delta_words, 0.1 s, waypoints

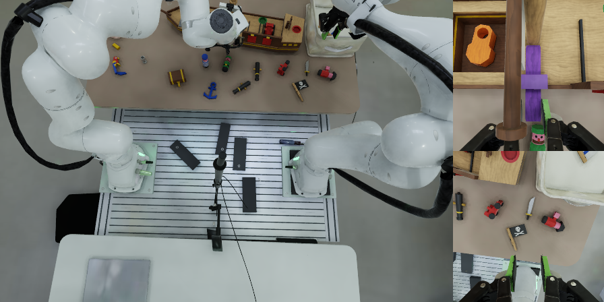R 372 751 618, 0 100 0, 99 0 15, 36. L 15 936 724, 8 87 49, 99 1 -17, 29. Camera 1003, 1 97 25, 100 -1 0

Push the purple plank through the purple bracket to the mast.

R left 28 down 10 near 5 tipaway 0 close 1 L right 2 up 2 near 2 tipaway 0 open 9
